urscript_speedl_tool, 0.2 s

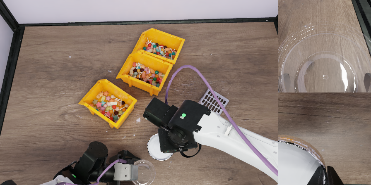R 109 748 161, 2 100 -2, 99 -2 10, 4. L -3 824 85, 88 48 0, 2 -3 -100, 82. Camera 849, 0 91 42, 100 0 0

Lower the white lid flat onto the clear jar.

speedl(in_tool([-0.111, -0.080, 0.025, -0.03, 0.00, 0.08]), a=5) # right
rq_move(255) # right
speedl(in_tool([0.000, 0.000, 0.000, 0.00, 0.00, 0.00]), a=5) # left
rq_move(32) # left
